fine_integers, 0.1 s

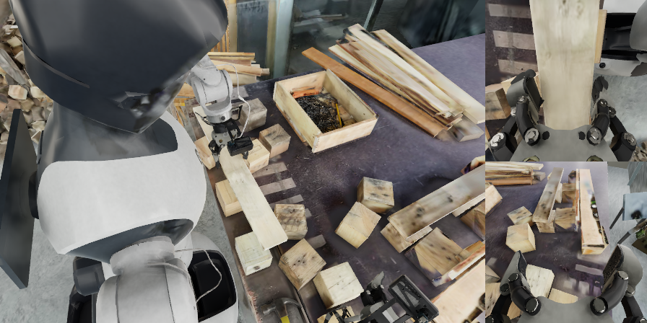R 456 -358 243, 94 23 -26, 24 -97 2, 120. L 244 166 143, 7 -42 -91, -100 -9 -3, 80. Camera 100 -351 853, 20 57 -80, 95 -33 1
45592,-35793,24326,-23748,-3024,-18229,12020,24389,16577,14273,20817,-19173,4963,8013

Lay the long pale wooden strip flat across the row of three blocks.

45592,-35793,24326,-23748,-3024,-18229,12020,23110,14748,12957,20351,-19543,4725,5473
